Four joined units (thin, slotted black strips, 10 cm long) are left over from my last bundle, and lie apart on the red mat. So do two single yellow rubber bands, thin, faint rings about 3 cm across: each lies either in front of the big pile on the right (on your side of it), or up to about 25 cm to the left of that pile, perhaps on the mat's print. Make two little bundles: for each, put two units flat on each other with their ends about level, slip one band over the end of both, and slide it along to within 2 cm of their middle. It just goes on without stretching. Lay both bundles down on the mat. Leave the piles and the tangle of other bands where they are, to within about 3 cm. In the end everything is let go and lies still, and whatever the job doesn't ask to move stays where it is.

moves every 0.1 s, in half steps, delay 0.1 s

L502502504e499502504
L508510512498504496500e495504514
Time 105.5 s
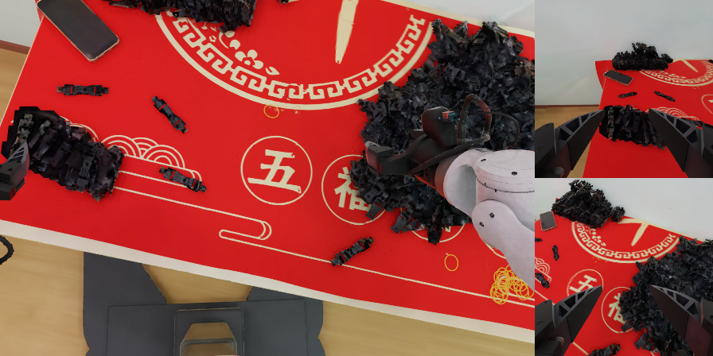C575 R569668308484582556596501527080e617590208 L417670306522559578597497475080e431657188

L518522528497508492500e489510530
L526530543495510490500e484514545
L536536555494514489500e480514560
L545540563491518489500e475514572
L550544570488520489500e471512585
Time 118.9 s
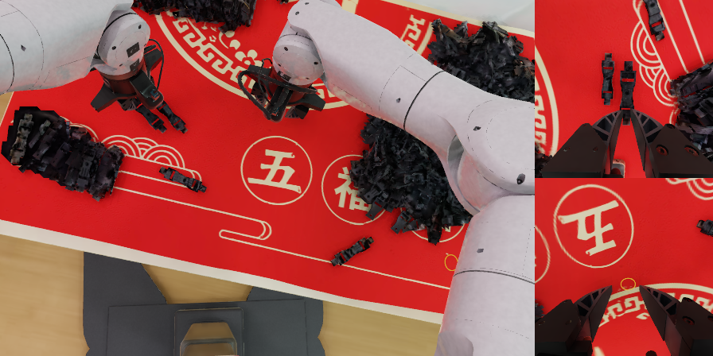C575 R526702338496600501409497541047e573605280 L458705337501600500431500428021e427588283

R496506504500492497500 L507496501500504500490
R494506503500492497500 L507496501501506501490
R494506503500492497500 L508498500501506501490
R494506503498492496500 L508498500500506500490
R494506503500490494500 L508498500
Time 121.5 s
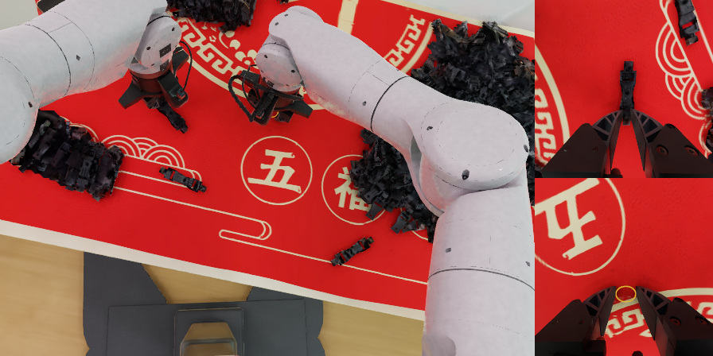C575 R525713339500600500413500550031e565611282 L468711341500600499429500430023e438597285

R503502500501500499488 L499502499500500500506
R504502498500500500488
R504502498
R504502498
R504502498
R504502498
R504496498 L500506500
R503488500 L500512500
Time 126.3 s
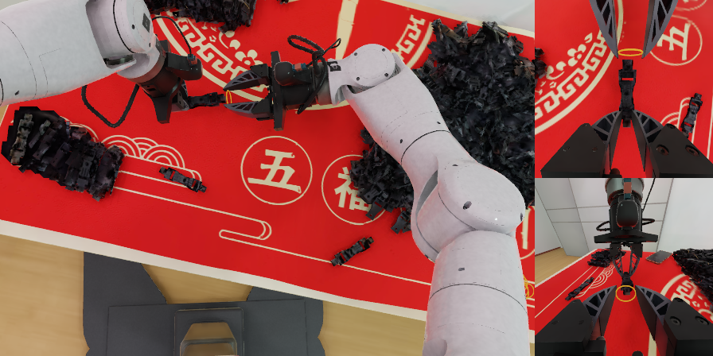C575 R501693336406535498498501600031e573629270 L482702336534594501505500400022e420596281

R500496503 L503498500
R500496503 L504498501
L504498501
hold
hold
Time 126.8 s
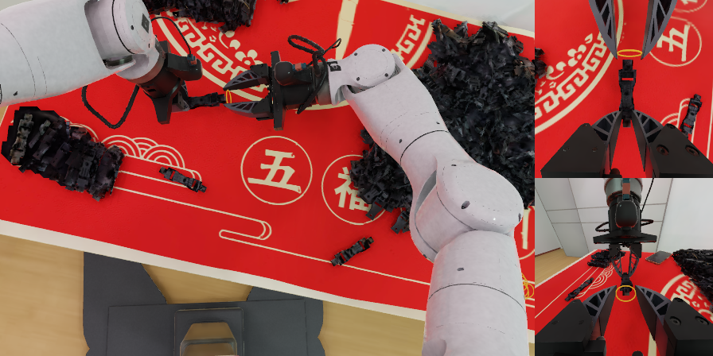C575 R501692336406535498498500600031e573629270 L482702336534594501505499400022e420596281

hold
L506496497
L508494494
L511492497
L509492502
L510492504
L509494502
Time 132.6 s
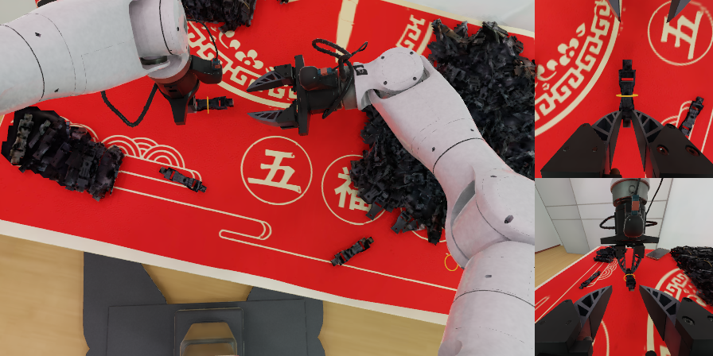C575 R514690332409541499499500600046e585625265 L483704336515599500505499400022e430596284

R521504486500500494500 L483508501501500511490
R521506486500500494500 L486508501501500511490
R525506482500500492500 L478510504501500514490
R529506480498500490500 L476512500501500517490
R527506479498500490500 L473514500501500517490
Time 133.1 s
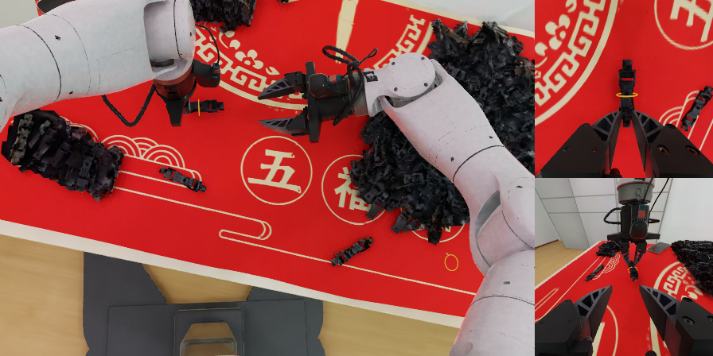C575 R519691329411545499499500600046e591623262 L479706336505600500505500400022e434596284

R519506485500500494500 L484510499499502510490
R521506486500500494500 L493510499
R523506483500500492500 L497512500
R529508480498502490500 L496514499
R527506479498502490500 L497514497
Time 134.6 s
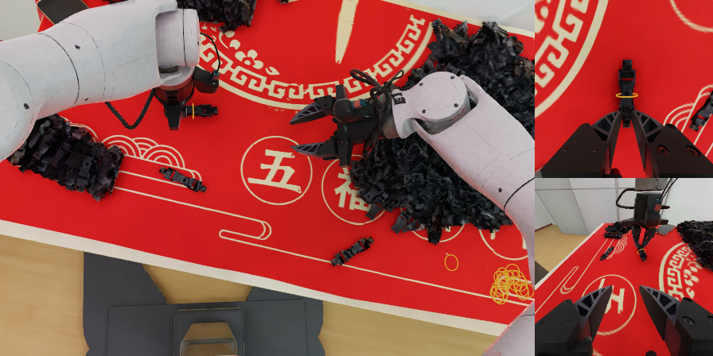C575 R534693318420560500501501600046e603615252 L477711336501600500505500400022e437599285

R519506485498500493500 L497504500
R521504486500500494500 L499504499
R523506483498502493500 L499504499
R529506480498502490500 L499504499
R527506479498500490500
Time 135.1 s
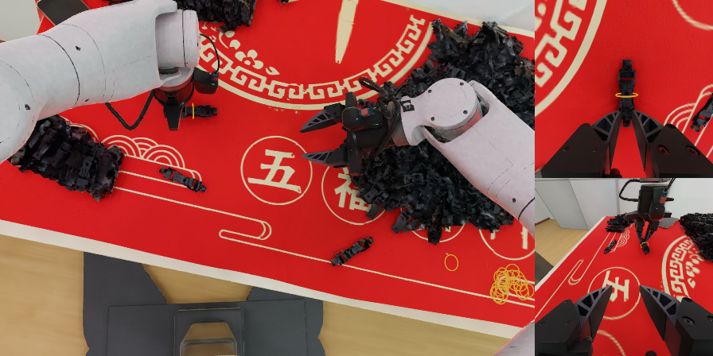C575 R540694314425566500501501600046e607612248 L477711336500600500505500400022e437599285

R521504486
R521506486500502494500 L500500500500500500515
R525506482500502492500 L500500500500500500515
R529508477498500490500 L500500500500500500511
R527506479500500492500
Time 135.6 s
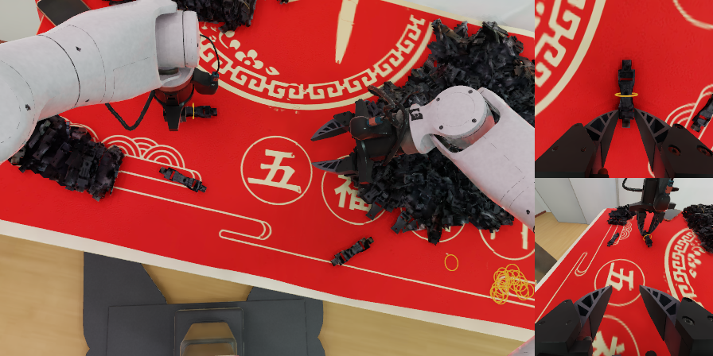C575 R545694310429570501502501600046e609609244 L477711336500600500505500400035e437599285

R519506485
R522506485498502493500
R525506482497500492500
R529506480498500490500
R527506479500502492500
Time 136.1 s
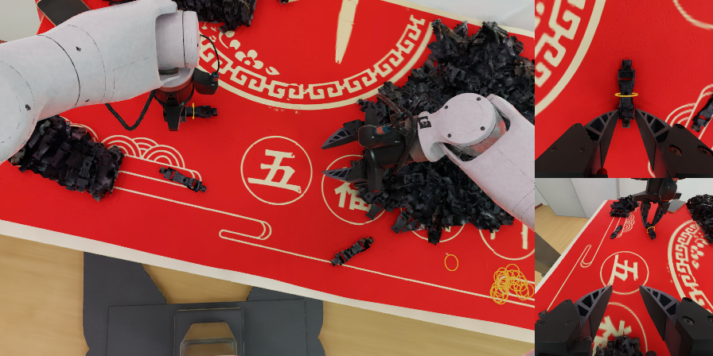C575 R550695307433574501503501600046e611607241 L477711336500600500505500400035e437599285

R519504485
R520506484498500493500 L500496500
R523508481497500492500 L500494500
R527506479498502490500 L500490500
R529506477500502492500 L499488501
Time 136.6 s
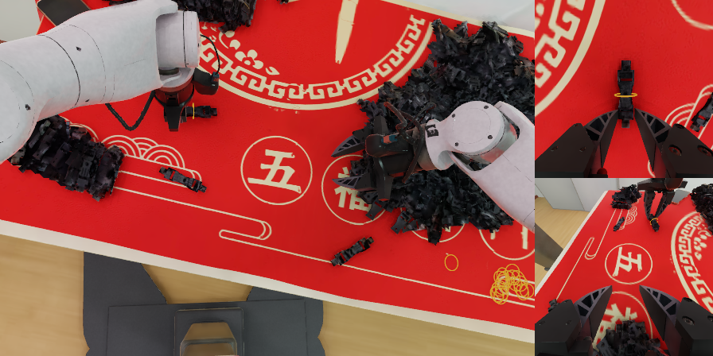C575 R555696303437578501504502600046e613605238 L477711335500600500504500400035e437599285

R520504484 L499490501
R520504484498500493500 L500488500
R523506481497500492500 L499484499500502497500
R527506479497500492500 L500480500
R529506480500502492500 L500480500500504497500
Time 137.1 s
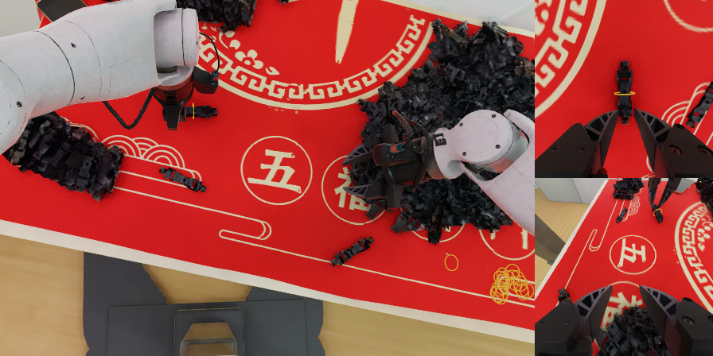C575 R560697300442581501504502600046e614603234 L476708335501600500503500400035e436597285

R519504485500502494500 L501484499
R520506484498500493500 L498486496
R525506479497500492500 L498486493500504497500
R529506477498502490500 L500484494500506497500
R527506479500502492500 L498484493500506497500
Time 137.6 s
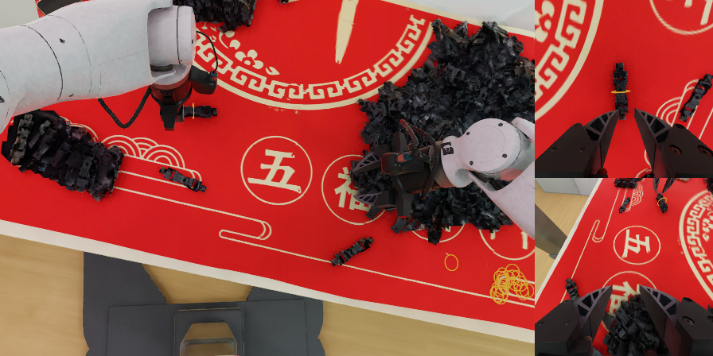C575 R565697296447585501505502600046e615601230 L476706334503600499499499400035e433594284

R518504484 L500488494
R520504484498500493500 L497490494500504497500
R525506479498500493500 L498490490501504496500
R527506479497502492500 L497490489501504496500
R529506477498502490500 L498490487498506496500
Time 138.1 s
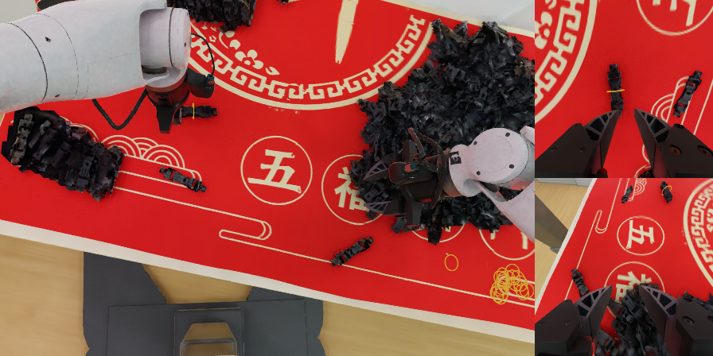C575 R570698292452588501506502600046e616599227 L476704331505600499495499400035e430592284

R519506482500500494500 L500492494
R519506482500500494500 L497494492500502497500
R523506481498500493500 L498496487500504497500
R529506477497502492500 L497494486500506497500
R529506477498502490500 L498494487500506497500
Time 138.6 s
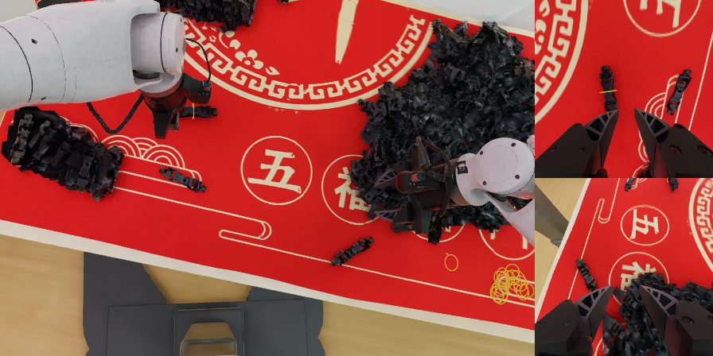C575 R575698289457590502506501600046e617597223 L476703328508600498490499400035e427590283

R519506482498502493500 L497496492
R519506482498500493500 L497498492500504497500
R525506479498500493500 L497498489500506497500
R527506476497502492500 L497498486500504497500
R527506476498502490500 L497496486500504497500
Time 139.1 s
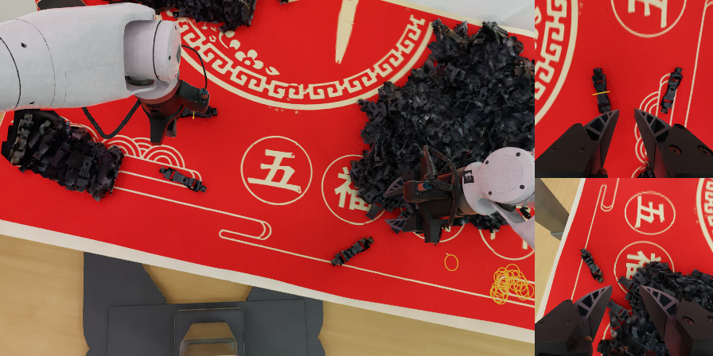C575 R581699285463593501506501600046e617595220 L476703325510599497486498401035e424589283

R519504482500500494500 L497496492
R519504482498502496500 L497496492500504497500
R525506479498502493500 L498498487500506497500
R527506476498502490500 L497498486500506497500
R527506476498502490500 L497498486500506497500
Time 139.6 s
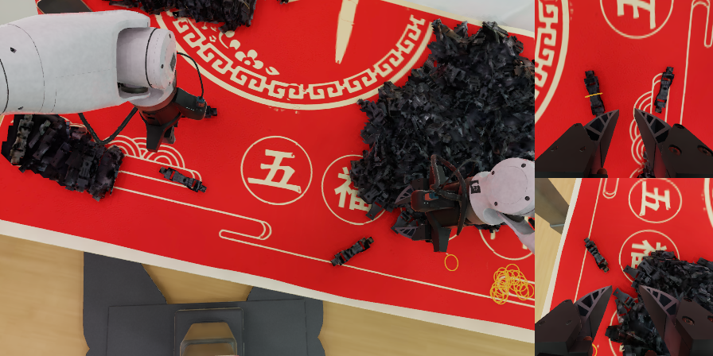C575 R586700281468595502507501600046e617593217 L476703321512599496481498402035e422588282

R519504482497500494500 L497498492
R519506482497500494500 L497498492500502497500
R525506482498500493500 L497498489498504496500
R529506477500502492500 L497498486498506496500
R527506476498502490500 L497498486500506497500
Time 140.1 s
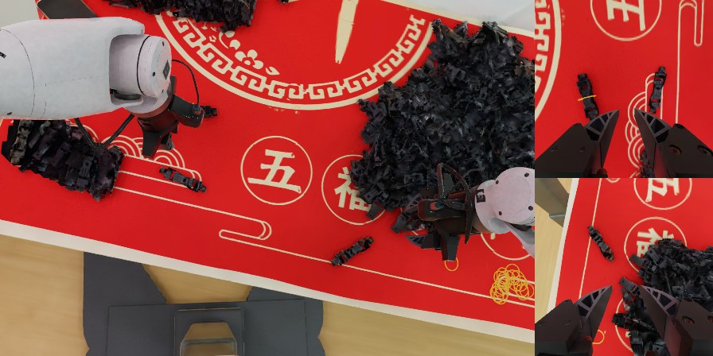C575 R591701278474596502507500600046e617591214 L476703318515599495477498403035e420588281

R519504479498502493500 L498498490
R519504482497502494500 L497498492500502497500
R525504479498502493500 L497498489500504497500
R527506476498500490500 L497498486500506497500
R529506475498500490500 L498496485500506497500
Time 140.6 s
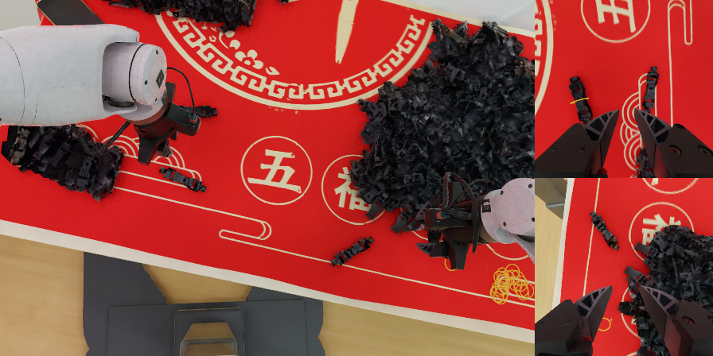C575 R596701274480598501508500600046e617590212 L475704315517598494473498404035e417587280

R519504482 L497496492
R519504482498502496500 L497498492500504497500
R523504481498502493500 L497498489500506497500
R527506476498502490500 L497498486500504497500
R527506476498502490500 L498498487500504497500
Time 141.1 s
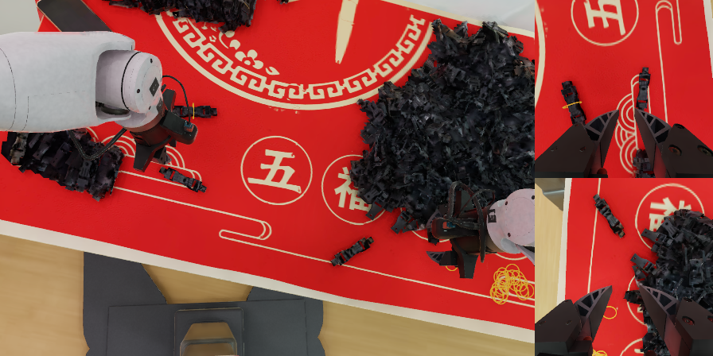C575 R601702270486599501509500600046e617588209 L475704312519598493469499405035e415587280

R518504481 L498498490
R518504484498500496500 L497498492500504497500
R520504484500500494500 L498498490
R522504479498502493500 L495498490500504497500
R519504479498502493500 L498498490
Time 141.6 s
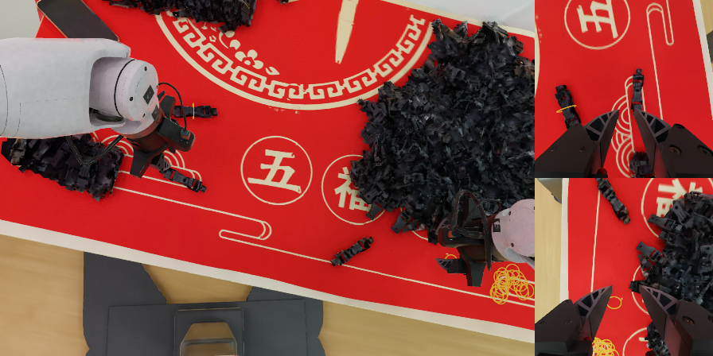C575 R606702267491600501509500600046e617586207 L475704309521597491465499406035e414587279

R518504484 L497498492500502497500
R516502485498500496500 L498498493500504497500
R515502487 L498498496
R512504487498502496500 L498496496
R512504487 L497498494
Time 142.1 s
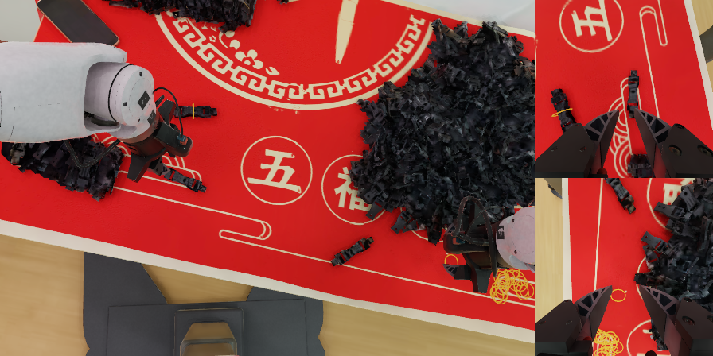C575 R609703265494600501510500600046e616585206 L475704307522597491463499407035e413587278

R512502487498500496500 L497498494500502500500
R511502488 L498498496
R509502490498502496500 L498496496499502499500
R511504488 L498498496
R511504488 L497498497501502499500
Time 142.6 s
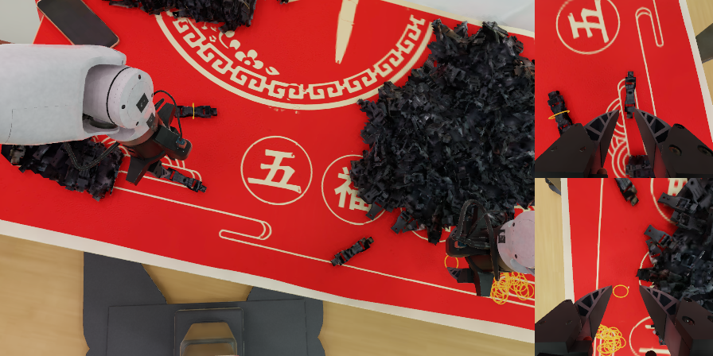C575 R611703264497600501510499599046e616585205 L475704306523597490462499408035e412586278

R511502488498500496500 L498498496
R512502490 L498498496
R509502490 L498498496499502499500
R511502488498500496500 L498498496
R512502490 L497498497
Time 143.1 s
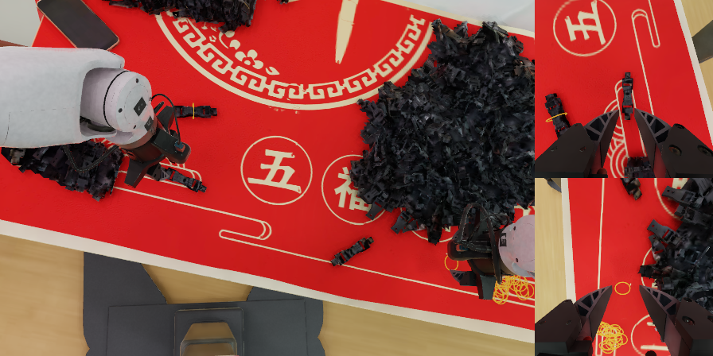C575 R613703262499600501510499600046e616584205 L475704305523597489460499409035e411586278

R508502488 L497498497
R509502490 L497498497501502499500
R508502491
R505502494
R504502493
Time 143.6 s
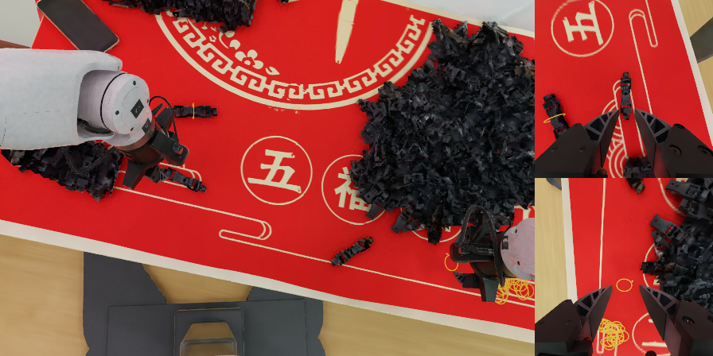C575 R613703261499600501510499600046e616584204 L474704304524597489459500409035e411586277

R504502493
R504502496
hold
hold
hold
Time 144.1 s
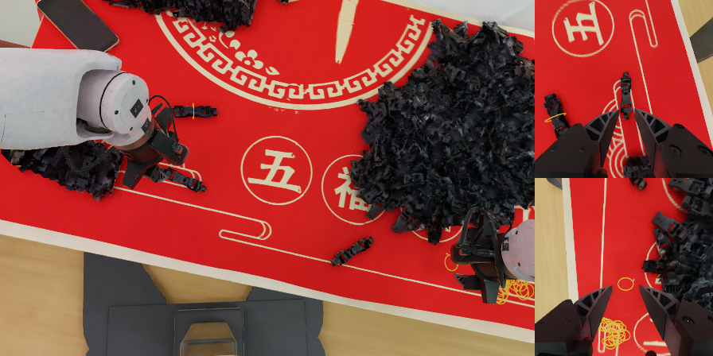C575 R614704261500600500510500599046e616584204 L474704304524596489459500409035e411587278

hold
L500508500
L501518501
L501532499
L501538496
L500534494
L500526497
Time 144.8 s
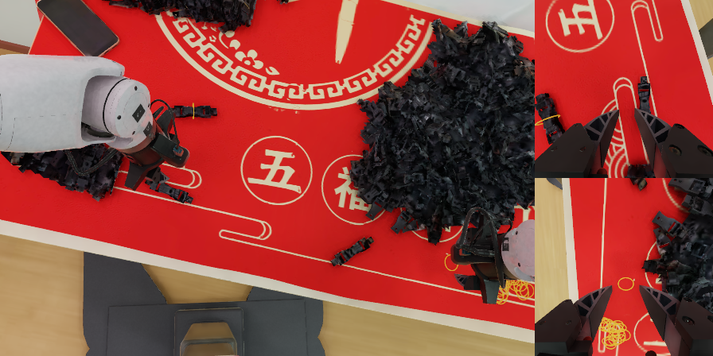C575 R614704261500600500510500599046e616584204 L474710305524597490459501409035e412589278

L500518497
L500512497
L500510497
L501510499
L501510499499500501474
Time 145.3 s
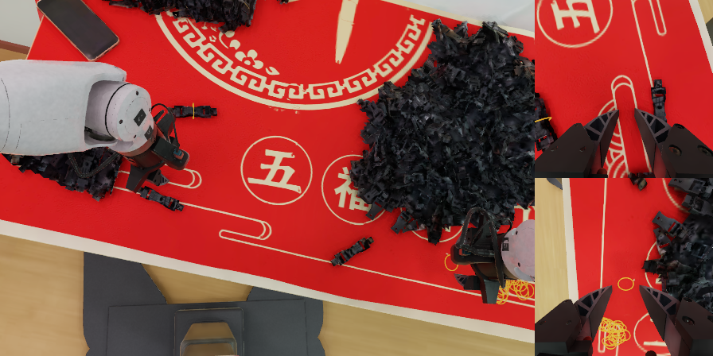C575 R614704261500600500510500599046e616584204 L474712304524597490459500409035e413591279

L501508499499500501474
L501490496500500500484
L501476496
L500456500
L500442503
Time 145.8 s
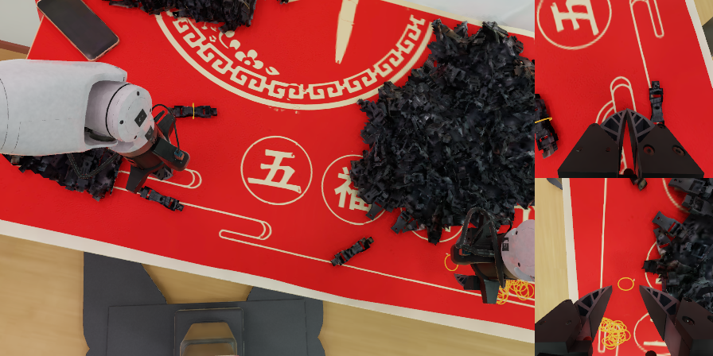C575 R614704261500600500510500599046e616584204 L474707304523597489459500409007e412589278

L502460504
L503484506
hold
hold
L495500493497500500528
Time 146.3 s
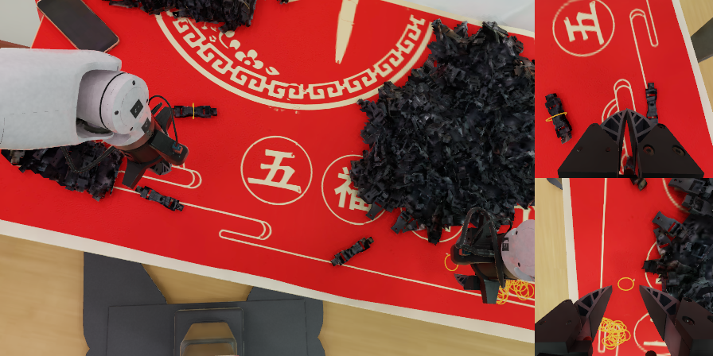C575 R614704261500600500510500599046e616584204 L474704304524597490459500409013e410586277

L491500489497500500528
L484500485500498500517
L478500480
L474500479
L475500480
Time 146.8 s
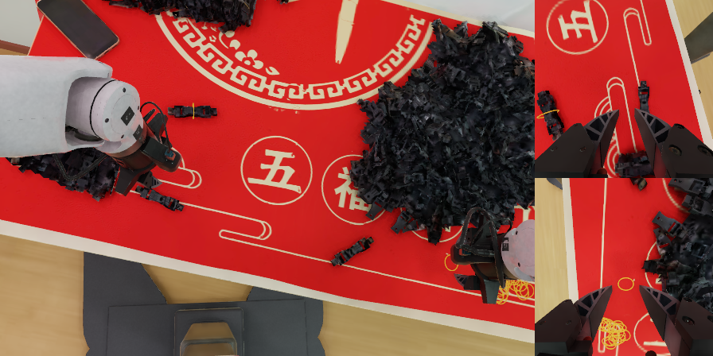C575 R614704261500600500510500599046e616584204 L470704300524597489460500409035e407585275

L478500483
L482500484
L484500488
L490500493
L493500496
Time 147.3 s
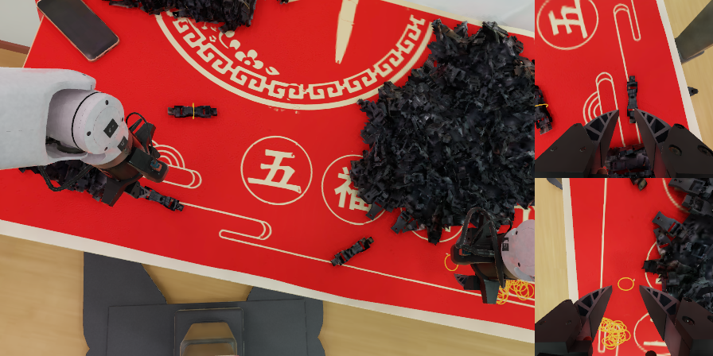C575 R614704261500600500510500599046e616584204 L466704297524597489460500408035e403584273

L493500493
L491500492
L491500492
L491500495
L491502495
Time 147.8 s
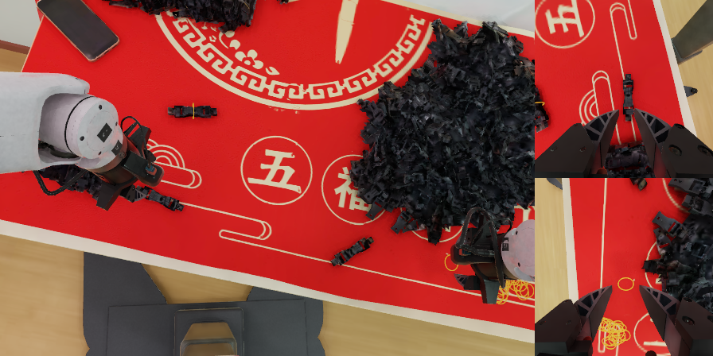C575 R614704261500600500510500599046e616584204 L464704295524597489460500408035e402584272

L496502496
L499500499
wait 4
L499510499
L497518500
L499530499
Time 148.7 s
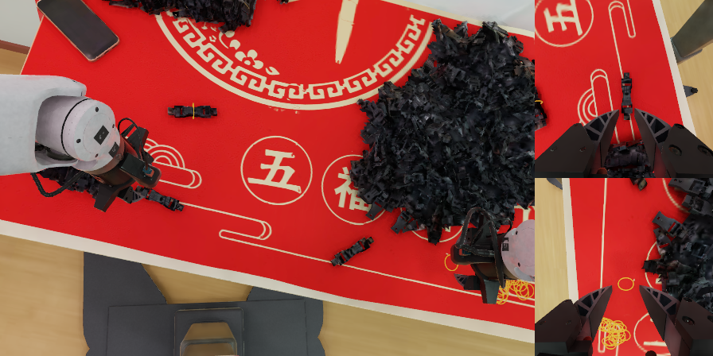C575 R614704261500600500510500599046e616584204 L464705295524597490460500408035e401584272

L500538497
L501534496
L500526494
L503516497
L500512497
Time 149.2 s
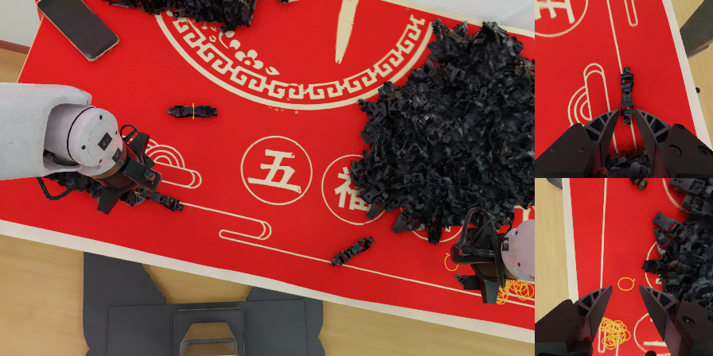C575 R614704261500600500510500599046e616584204 L464711295524597490460500408035e403588273

L501510499
L501510499
L501508499500498500473
L501508499500498500473
L503490497500498500485
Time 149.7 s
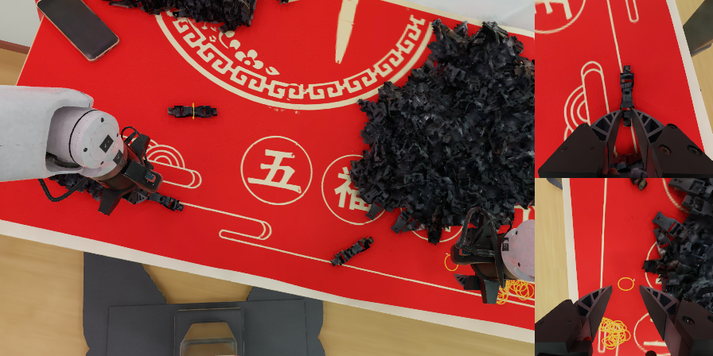C575 R614704261500600500510500599046e616584204 L464713295524597490461500408021e403588273

L503472497500498500488
L521456495500492500488
L538452494500484500488
L556466486500482497490
L563482484500484497490
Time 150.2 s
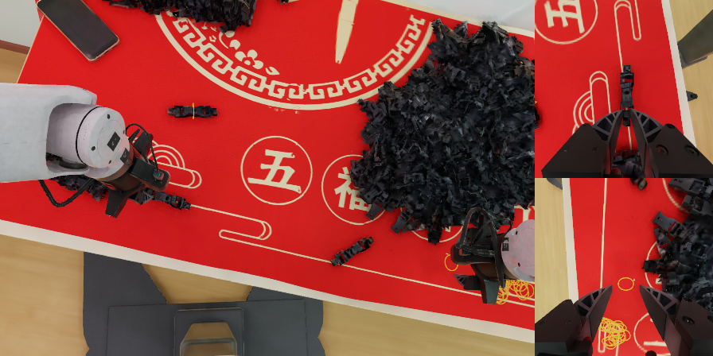C575 R614704261500600500510500599046e616584204 L471704293524597493472500404021e403587273

L567494477500484497490
L570500474499484499490
L570502471499484499490
L571502473499486499490
L571502470499486499490
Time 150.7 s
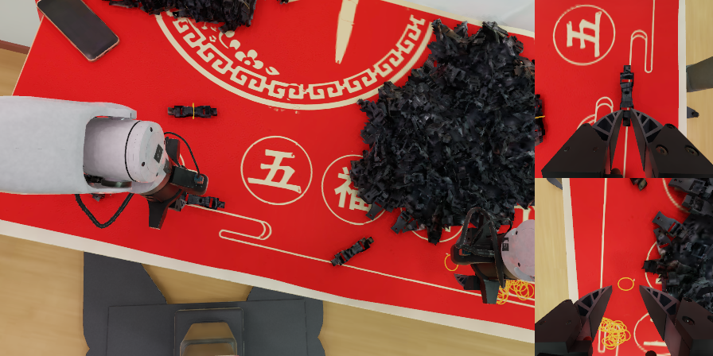C575 R614704261500600500510500599046e616584204 L485704289525597497486501401021e407592275

L571502473499484499490
L571502470497484497490
L571502470497484497490
L571502470499484499490e550524519
L572500471499484499490e559516521
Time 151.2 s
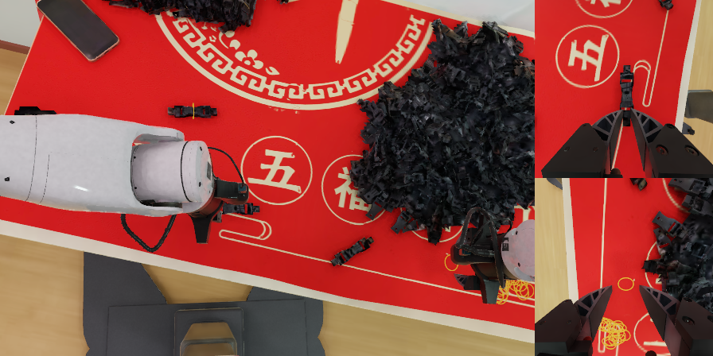C575 R614704261500600500510500599046e616584204 L501704284526597501503500400021e415601279

L567500477500486500490
L567500477499486499490
L570502471497484500490e563518514
L571502473499484499490e573504515
L570500477500486500490
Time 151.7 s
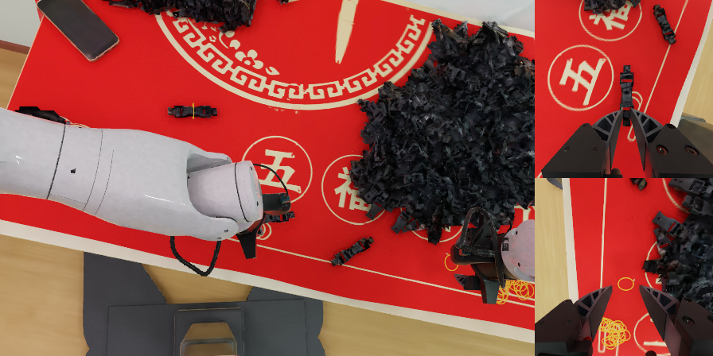C575 R614704261500600500510500599046e616584204 L518704279526597505519500402021e429606282

L566500479500484500490
L570500474499484499490e572506504
L570502471499484499490e577500502
L566500481501486501490
L567500477500484500490
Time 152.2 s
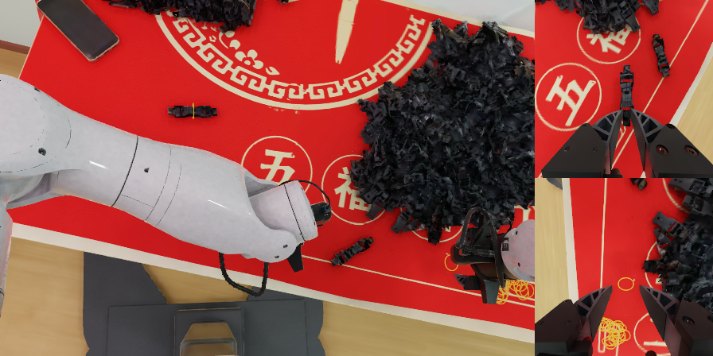C575 R614704261500600500510500599046e616584204 L533704275524597509534501406021e445608283

L544500481499490499490
L537500480499492499490
L539500487500490500490
L546498480499492499490e545508490
L529500486
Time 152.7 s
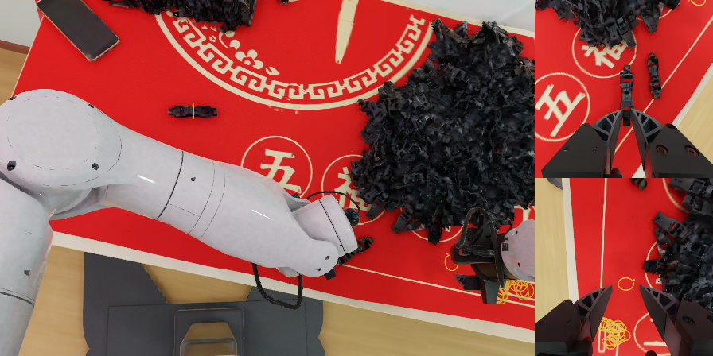C575 R614704261500600500510500599046e616584204 L544704272524597511543500410021e455611281

L522500491500496500490
L521502492499494501490
L523500486499494499490
L519500491
L515500489499498501490
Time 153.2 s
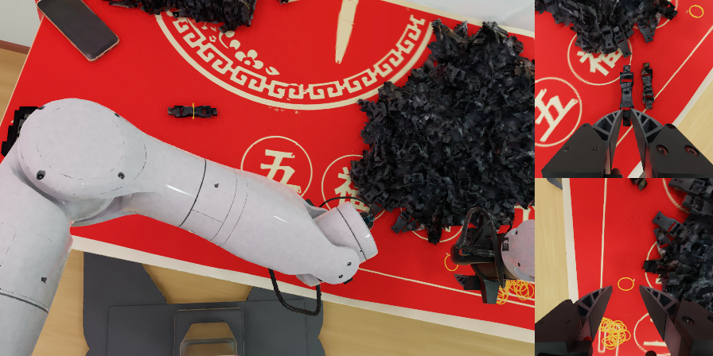C575 R614704261500600500510500599046e616584204 L548704271523597513547500412021e461613279

L515500492499496501490e508522491
L517498491e505524491
L514500488497496497490
L512500492
L510500495
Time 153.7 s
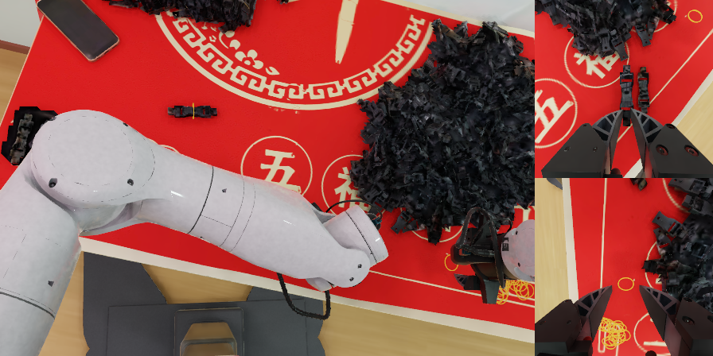C575 R614704261500600500510500599046e616584204 L551704270523597513549500413021e462615278

L507500495
L504500496
L504500496
L504500496
L503498497
hold
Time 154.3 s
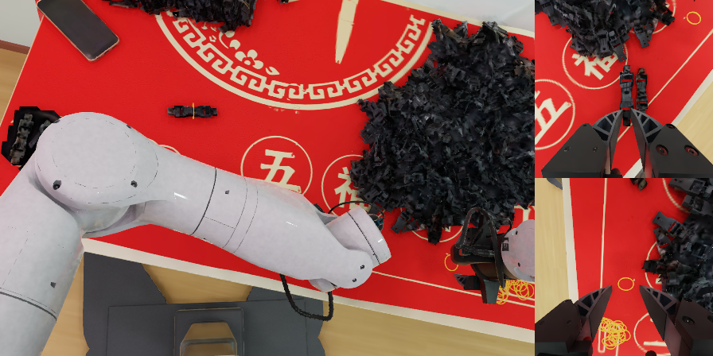C575 R614704261500600500510500599046e616584205 L551704269523596513549500413021e463616278

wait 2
R499508501500502500500 L505502491
R500518503500504500500 L511506485
R500526500499506499500 L516510479
R500530497499506499500 L516512479
R499526499500506500500 L515510481e513526482
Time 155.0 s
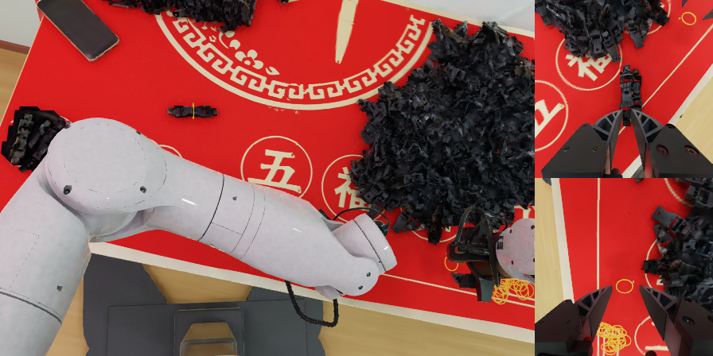C575 R614708261500600500513500599046e617586207 L554705266523596512549499413021e466617276

R500520497 L513516485e511532483
R500516497 L513522482
R500512497 L509518487
R501508499 L504516493
R501506499 L500516500e498524487
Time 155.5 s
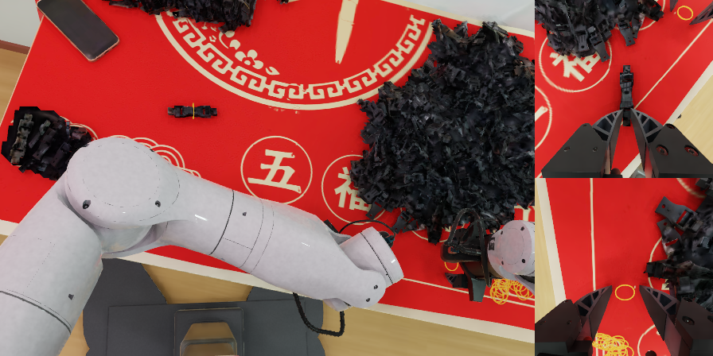C575 R614712261500600500515499599046e617587209 L557709263523596513549500413021e468623273

R500506497 L499514501e495526487
R500506497 L499512499
R500504497500500500472 L499506501
R500504497500500500472 L499504501
R500500500500500500483 L499502501501500501514
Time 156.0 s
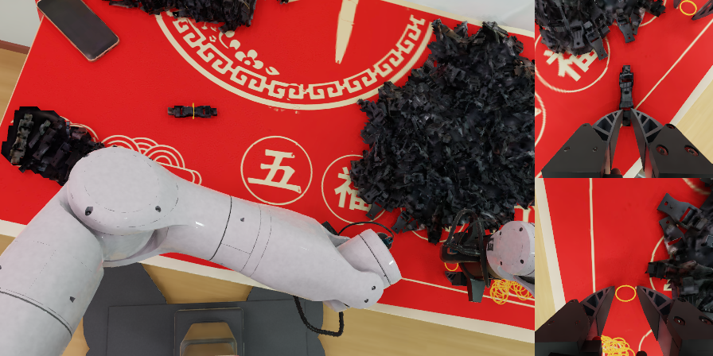C575 R614712261500600501515499599031e617588210 L557711263523596513549500413022e468625271

R500500497499500501488 L499502501501500501509e497510494
R500500497500500500488 L497502500500500500506e496510496
R500500500499500499488
hold
hold
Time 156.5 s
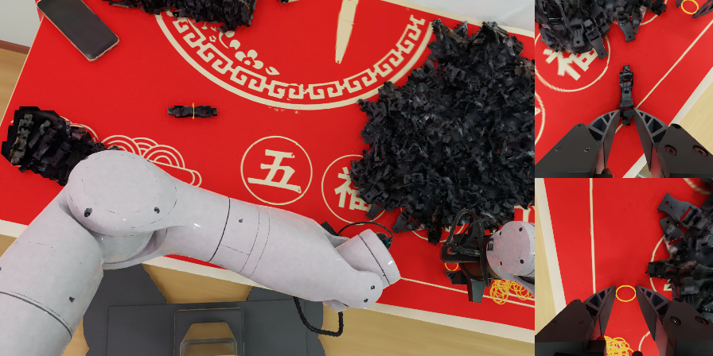C575 R614712261501600500515500599031e617588209 L557711263523597512549500413030e467626271

hold
hold
R500490500 L500506500
R500480500 L500510500
R497472503503504506490 L499512499
R493470505506506511490 L500508500
